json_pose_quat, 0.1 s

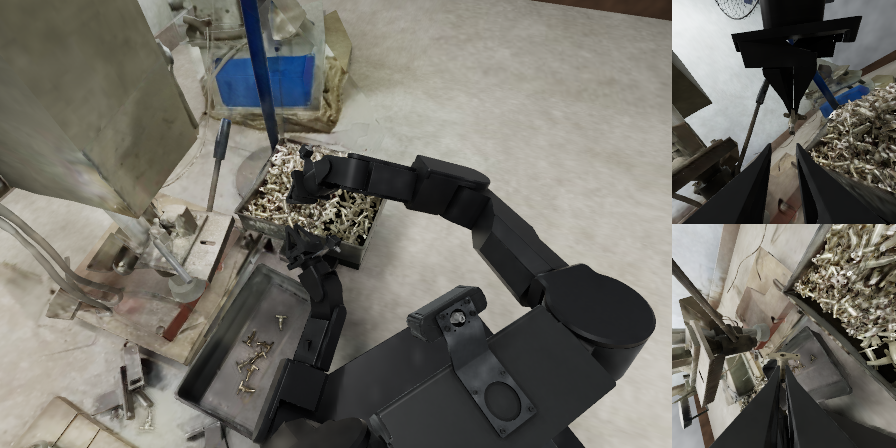R 565 33 465, 40 55 -73, -4 -79 -61, 5. L 501 59 432, 95 4 31, 22 -79 -58, 27. Camera 40 187 1146, 49 -27 -83, -48 -88 0
{"right": {"position": [0.565, 0.033, 0.465], "rotation": [0.314, -0.927, 0.085, -0.187], "gripper": 0.005}, "left": {"position": [0.501, 0.059, 0.432], "rotation": [0.276, -0.562, 0.176, -0.760], "gripper": 0.027}}

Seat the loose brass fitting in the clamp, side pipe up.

{"right": {"position": [0.562, 0.042, 0.474], "rotation": [0.325, -0.922, 0.103, -0.183], "gripper": 0.000}, "left": {"position": [0.504, 0.057, 0.436], "rotation": [0.274, -0.563, 0.170, -0.761], "gripper": 0.028}}
